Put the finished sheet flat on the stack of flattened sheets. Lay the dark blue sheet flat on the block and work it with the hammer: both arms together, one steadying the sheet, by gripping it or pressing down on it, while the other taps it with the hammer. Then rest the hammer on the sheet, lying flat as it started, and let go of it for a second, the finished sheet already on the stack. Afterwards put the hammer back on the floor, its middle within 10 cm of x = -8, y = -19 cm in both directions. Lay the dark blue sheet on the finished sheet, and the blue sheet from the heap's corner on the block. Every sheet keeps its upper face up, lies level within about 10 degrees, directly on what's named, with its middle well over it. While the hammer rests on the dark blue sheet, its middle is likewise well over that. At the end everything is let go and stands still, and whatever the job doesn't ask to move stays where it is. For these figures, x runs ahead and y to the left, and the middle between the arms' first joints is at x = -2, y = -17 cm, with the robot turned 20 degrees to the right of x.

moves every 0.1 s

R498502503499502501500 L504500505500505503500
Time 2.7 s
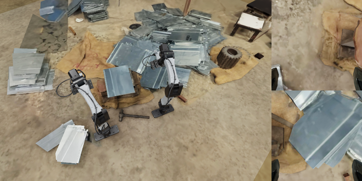C556 R544736474480589541592503539098 L405732415477587544590502543098

R496504505498503502500 L508501510501510506500
R493509510496507504490 L518501520502519514493
R489513515494510506490 L526500528504527520493
R483517520492514509485 L532494531507532525491
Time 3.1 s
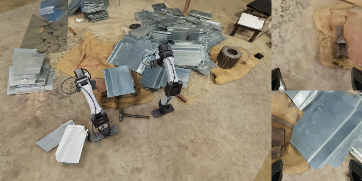C556 R543739476479590538594507533087 L413735420479586547597511522091

R479521524491518510490 L532489532510533527494
R476523525491520511485 L534487531512533528492
R474524524490522511490 L537487531513533529494
R474526523490523511485 L541486528515532529492
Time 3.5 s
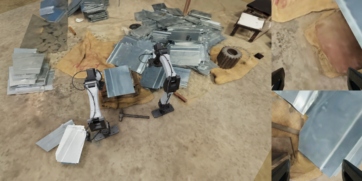C556 R536747483478592531597518516068 L427737428481577560593534486080

R474527522489524511489 L544484526517532528494
R473529520489524510484 L548481522519531527492
R472530518489524509490 L550479519521530527494
R471532516489524509485 L554478513523530526492
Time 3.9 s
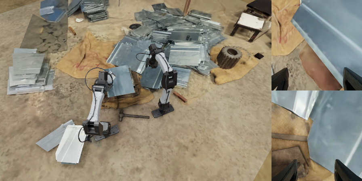C556 R528756489477594525597525493048 L445738432489565575571558460070

R471533515489524508490 L556478509524529525494
R471534513488525508485 L558476501526528523492
R471535512488525507489 L559474496528528521494
R471537509487525506484 L560474487530527519492
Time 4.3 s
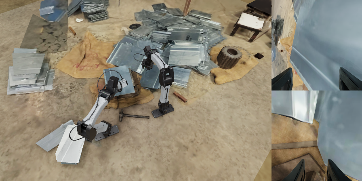C556 R520767493477595519591528470029 L466739430506550586537579452060

R470538507487525506489 L560473481532526517494
R471539504487525505486 L559473471533526514492
R472538502488524504491 L557473463534525512495
R475535500489522503491 L548474457534523508492
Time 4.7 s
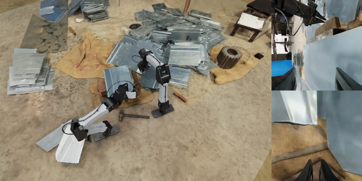C556 R512778494478597514582526448011 L487739419531530590505594467050

R477532499490520503495 L541476454533520505494
R482526498491517502500 L525483464527513501500
R486522497492514502500 L515490473522508498500
R489518496493511501494 L504494488515502496500
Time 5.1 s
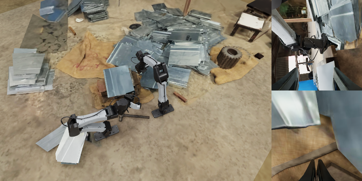C556 R508785495478597511573523435003 L498742406549514586491599489046

R491516495494509501494 L498497497510499494500
R493513494495506500500 L497490501506498493500
R495510494495504500500 L497486501504498492500
R496509494496503500500 L498483500504499493500
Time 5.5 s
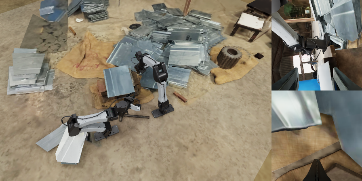C556 R506786495478597511569523431000 L498744406548510587491599493046

R497509493496502500500 L498485500503499493500
R497508494496502500500 L498487500503499494500
R497508493496501499500 L498488500502499494500
R497506494496501499500 L498490499502499495500
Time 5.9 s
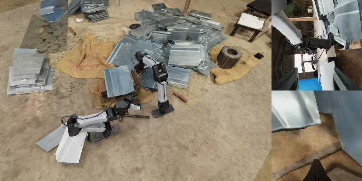C556 R506787495478597510568522430000 L498742407548507588495600495046

R499505495497501499500 L499494499501500497500
R500502497 L499497499
hold
hold
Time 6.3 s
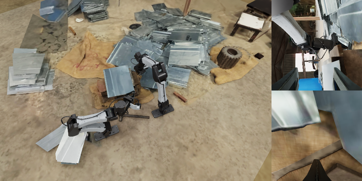C556 R505788494478597509567521429000 L497740406548505588497600496046

L501502500
L501502500
L501502500
L501502500
L501502500
L501502500
L501502500
L501502500
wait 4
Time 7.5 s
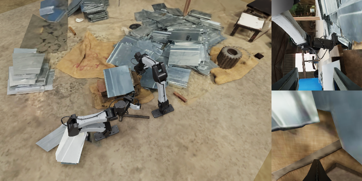C556 R505788494479597508567521429000 L497740406548505588497600496046

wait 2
R497509499 L501505502501501499500
R494520498 L502508504501502497500
R491534497 L502516508502503497500
R488543500 L502517512502503496500
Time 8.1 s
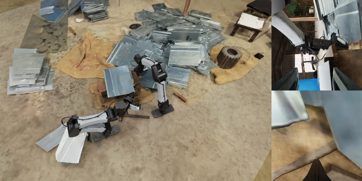C556 R505794490481598504569517429000 L497746408548506587497600495046

R491539505503500502500 L502513515502503496494
R496531507504501503500 L504509517502504497494
R501521508505501503500 L502500520502504497490
R504516508505501503500 L500496522503504497492
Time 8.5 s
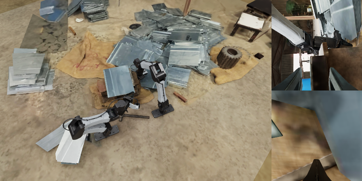C556 R505805489481598504569516429000 L495752414547508588496600494035

R510509505505501503500 L499493520503503497492
R514502503505500503500 L499494517503502497495
R522500499505501502500 L501494510502502498470
R529500495503501500500 L501493506502501498472
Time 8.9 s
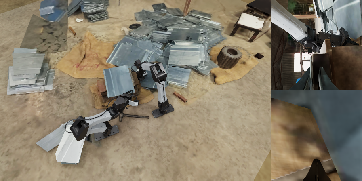C556 R504806488475597506568522430000 L494752420547505588498600495011

R535499492502501497500 L501501502500501501490
R539500489500502495500 L500510502497501504500
R542500488499502493500 L500493502500500504500
R545501486499502492500 L500478502502500504500
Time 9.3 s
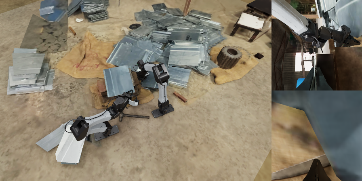C556 R508804487470595509567528432000 L495750420547504588499600496003

R547501485498502492500 L496451504506498501498
R549502483497502491500 L492427505511496498498
R549503482496502490500 L472428518512486497499
R550504480496502489500 L453431530513477495499
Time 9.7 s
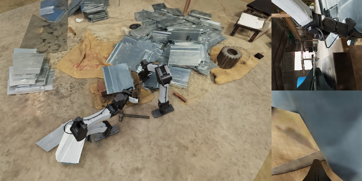C556 R512801486467594511567531432000 L494743422546505589498600495002

R549505479495502488500 L424445542512463496499
R548506477495502488500 L404457547510454498499
R546508476493503486500 L391465541508449499499
R546509475492503484500 L387468533507448500499
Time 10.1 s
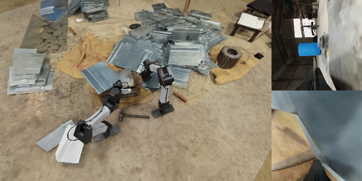C556 R517798484466593513566534433000 L464739437500504600500600496002

R543510474488503475500 L385467517507448500499
R542510472484503468500 L384466506507448500499
R543509470482503463500 L384468490508448500499
R541510471482503463500 L384474478506447501499
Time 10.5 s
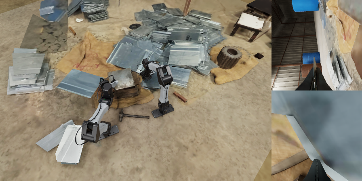C556 R520797483481598508571520432000 L427739440448506585501600494002

R540510471484504469500 L390478463507447501499
R540509471486504474500 L396479453507447501499
R537504472488504481500 L404484443508448502499
R532499474489503486500 L409489437509448502499
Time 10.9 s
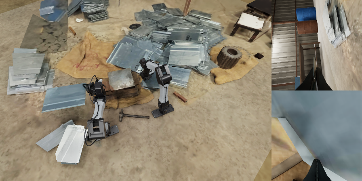C556 R522797482492600506572510431000 L394742426412507546504600493002

R526486479491503491500 L420496426508447502499
R520474485494502497500 L428506418506446502499
R519464490500502503500 L442513409504446502499
R515456498508501510500 L451519403503446502499
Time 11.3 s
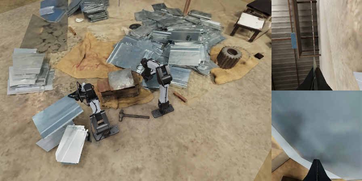C556 R527793478495600500570504429000 L371748401400506494506600498002

R521453498519500517500 L466521399501446502499
R529458493526498521500 L476522397500446502499
R538466489531497524500 L489520404499450502499
R537467496537496526500 L498519412498454501499
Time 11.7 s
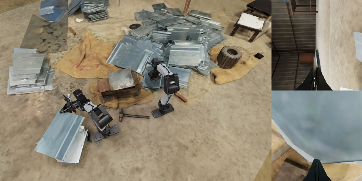C556 R537783472479597515564525427000 L362755374414506450505600505002

R533466503541494526500 L503519433498464500499
R530465505543492524500 L504518451498473500499
R528466505542490522500 L503519472498482501499
R527468504541489519500 L502522484498488502499
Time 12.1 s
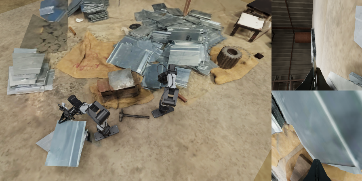C556 R553776469456576548545565438000 L361765358431509429501599511002

R525473502539489516514 L503525489495491500499
R523477499538489514508 L506526489494492499499
R523482498535489510509 L507521488493492499499
R523488496531489509500 L506515489493493499499
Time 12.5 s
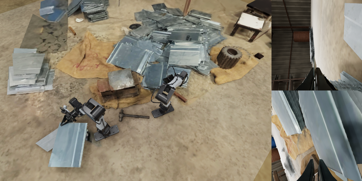C556 R565774468445553564533585458010 L361775357432510428504599509002

R519494494527490507510 L506512489493493499499
R517493493525492505508 L507513489494493499499
R515489496523494501509 L505509491496494500514
R515487497521496500505 L505505492497496502511
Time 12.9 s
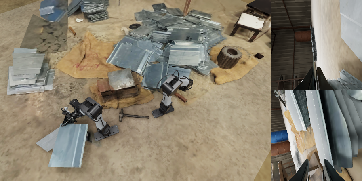C556 R571777466437538567525592471022 L361779357433508426506600505009

R509486499517497498500 L502502494498498503522
R504486500513499498500 L500506496497501499514
R501485501511500498500 L496510501496503496518
R502487502509501499500 L492515505496505494511
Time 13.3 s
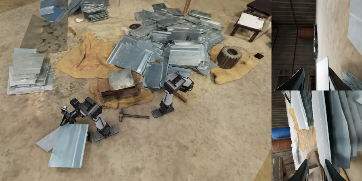C556 R572776465435534568526594479023 L361775357434503425498600506032

R503488502508501499500 L481517518497509493507
R503489502507502499500 L472519530497513492500
R503490502505502499500 L470519533497514492500
R502493502504501499500 L473509530499512496500
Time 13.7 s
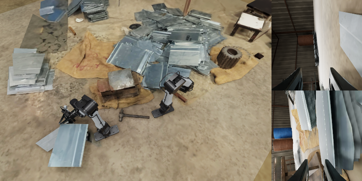C556 R572774465435530570526595483023 L355781362428506431506600502036

R501494501 L481497521501507501500
R501496501 L488495513501504501500
L492497508
L494499506
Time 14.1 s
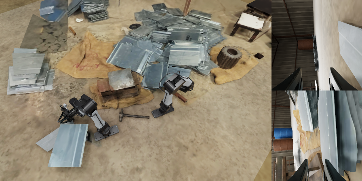C556 R572773466436529571527595485023 L352780365425506434506600503036

L494499506
L495499505
L496499504
L498501503
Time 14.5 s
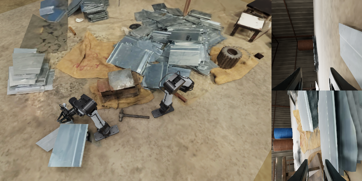C556 R572773466436529571527595485023 L351780366425506434505600503036

L499501502
hold
hold
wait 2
L500495510499504499500
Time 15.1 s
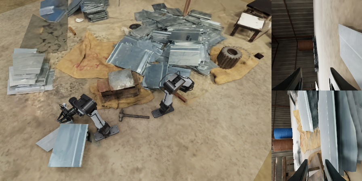C556 R572773466436529571527595485023 L351780367424506435506600503036

L499489520499508497500
L502477539498516494500
L505465553498522492500
L515457558498526490500
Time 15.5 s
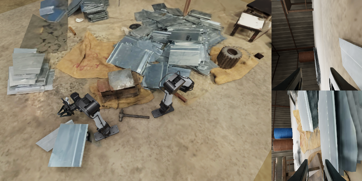C556 R572773466436529571527595485023 L351772381414509449509600501036

L523459557496528487500
L535468549493529484500
L542474543491530482500
L552479533490531481500
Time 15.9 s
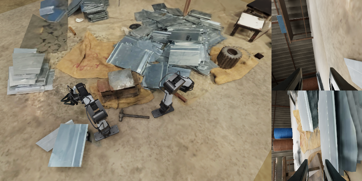C556 R572773466436529571527595485023 L359759399404516476518598495036

L557481526490531481500
L565487515489532480505
L570492507488533479505
L574500495487534477500
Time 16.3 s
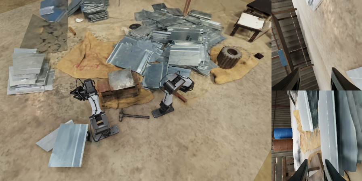C556 R572773466436529571527595485023 L381749410407533515529593478041

L576506487486534476500
L576515477484533476500
L575522470483533476500
L573530464481532475500
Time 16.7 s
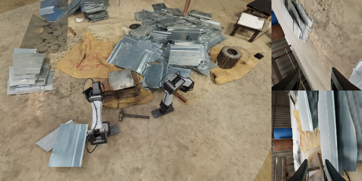C556 R572773466436529571527595485023 L406748408427553543534583455041

L570532460481531475500
L568534459480530474505
L566536458479530474505
L565538460478529474500
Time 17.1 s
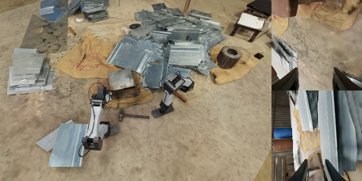C556 R572773466436529571527595485023 L427756399460575553530565430045

L565537461478528473500
L567538466477527472500
L568539469476526472500
L572544474473525472500
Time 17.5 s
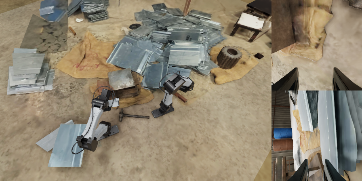C556 R572773466436529571527595485023 L447764393497589545517545412045

L575549478471524472500
L578552483471522471500
L582550490474520468500
L575545494479517469505
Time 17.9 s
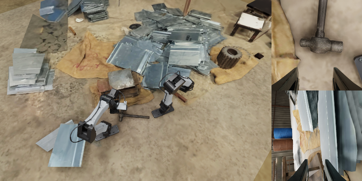C556 R572773466436529571527595485023 L468781388527596512500513401046

L568539496483513470505
L551527497489509475500
L539516497494507479500
L524506497497504485500
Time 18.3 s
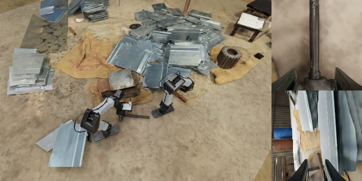C556 R572773466436529571527595485023 L482790389545589498492501400050

L514502495497502490500
L507501493497501494500
L504502491496501496500
L502503490496501497500
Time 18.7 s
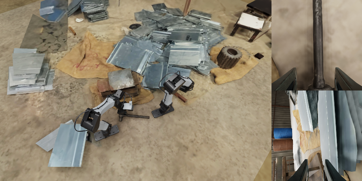C556 R572773466436529571527595485023 L484790390550587498491503400050

L501504489496501498500
L500503491496500499500
L500501494
L500500497
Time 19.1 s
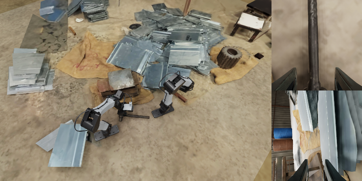C556 R572773466436529571527595485023 L485791388551586495490500400050

L499500498
L499500498
hold
hold
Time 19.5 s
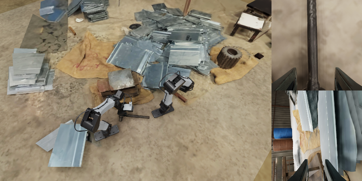C556 R572773466436529571527595485023 L485791388551586495491500400050

R502509501500499499500 L502507506502500499500
R503517503501497498500 L504515511505500497500
R503527505500497499500 L504526513505499498500
R502533506499496500500 L504532514504499498500
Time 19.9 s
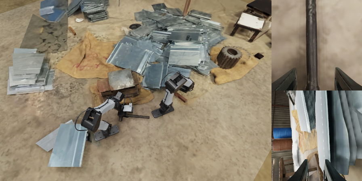C556 R574777467436530571528595485023 L485796387552586495491500400050

R496529506499498500500 L503529512502499499495
R487524506 L502523510502499499495
R478517506 L502517509503500499492
R476512506499500502500 L501515507502500499495
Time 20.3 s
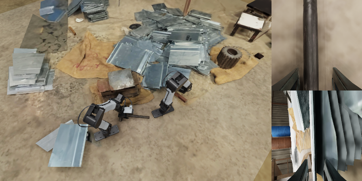C556 R570784468434531569528595484023 L485804388551586495491499400042

R477507505 L500510505501500500460
R480505503500500502500 L499506504500500500460
R486504501500500503477 L498504500498500501481
R490503499500499503477 L496505497497499502480
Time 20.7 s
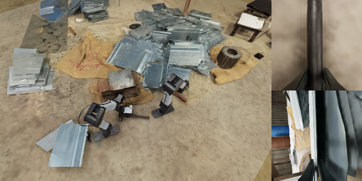C556 R565785469434532568529594484008 L485805389552585496491501400021

R491502496500499503492 L498493494496499501480
R491507493497498501500 L499481491495499500490
R495501490497498502500 L504458491496498498490
R499495488496498503500 L509435493497496496490
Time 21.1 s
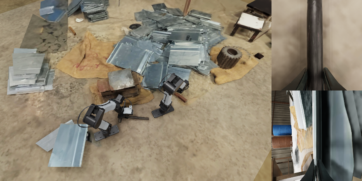C556 R565783469433529568527595486004 L484802385549587492492495400021

R507485491496500504497 L518417510503491490490
R515478495497503506497 L523410523508485485490
R511467502502505508497 L520411532508478480490
R505458508508507511497 L516411535507473477490
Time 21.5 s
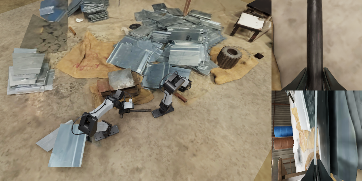C556 R569778469434530569525595483003 L488782390557582505507501400021

R495451510513505511497 L510406535507470473490
R489441511519503510497 L507398538509468470490
R486444509520501510497 L503388534511468466490
R483448508519499511497 L500381530513470464490
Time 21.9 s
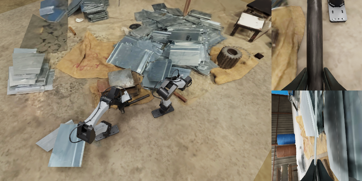C556 R568769471441527576522596483003 L487764397565571527541498409021

R483450507517498510497 L494378525518473465490
R483451507516497508497 L490376521523475467490
R482449506517497505497 L489377522529479474490
R481450506517497502497 L487377525534480481490
